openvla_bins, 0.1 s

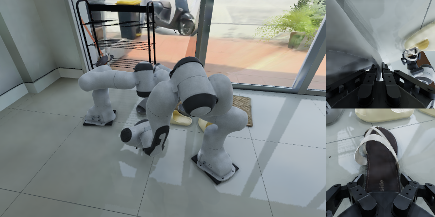R -75 222 1180, 31 29 91, 88 28 -39, 84. L -86 -34 1464, -43 81 -39, 73 6 -68, 9. Camera 894, 0 -81 -59

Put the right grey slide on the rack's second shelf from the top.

128 128 128 128 128 128 255 128 126 126 128 128 128 0
